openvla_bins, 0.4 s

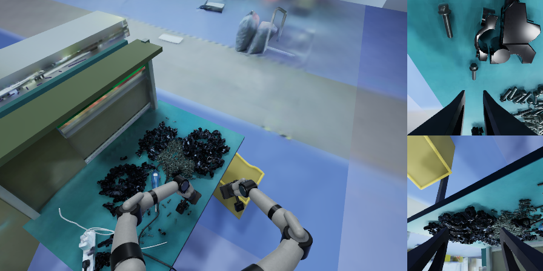R 123 289 1166, -24 23 94, -91 29 -31, 58. L -59 358 1235, 12 48 87, -82 -44 35, 20. Camera 1209, 3 -66 -75

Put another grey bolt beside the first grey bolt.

128 128 128 128 128 128 168 127 137 137 128 128 128 86
